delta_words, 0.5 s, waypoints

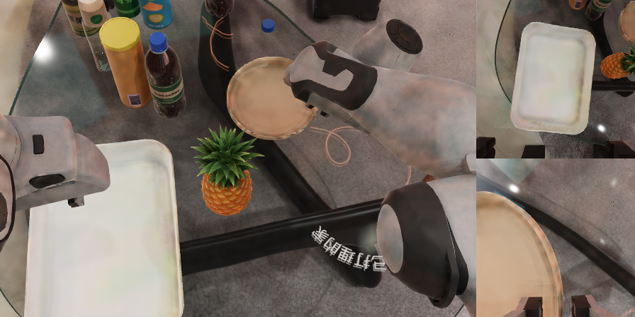R 160 969 613, -35 93 12, 87 37 -31, 22. L -238 629 259, 8 100 5, 97 -9 21, 78. Camera 1001, 0 89 46, 100 0 0

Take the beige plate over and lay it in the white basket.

R left 4 down 14 away 3 tipnear 1 ccw 2 open 2 L right 0
